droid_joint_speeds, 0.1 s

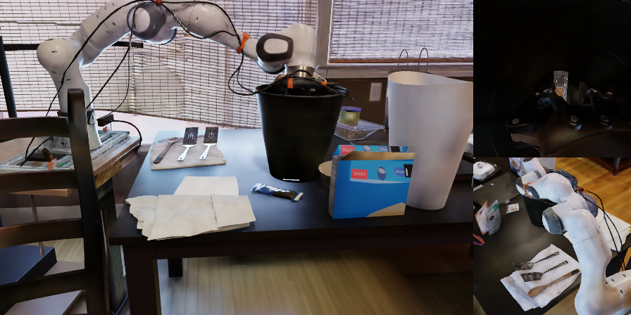R joints 0 59 -10 -54 -11 112 -82, 775 -137 121, -4 -31 -95, -99 13 0, 51. Camera 743 -1223 430, -13 94 -32, 99 13 0

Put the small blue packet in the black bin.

[0.00, -0.01, 0.00, -0.01, 0.00, 0.01, 0.00, 0.42]
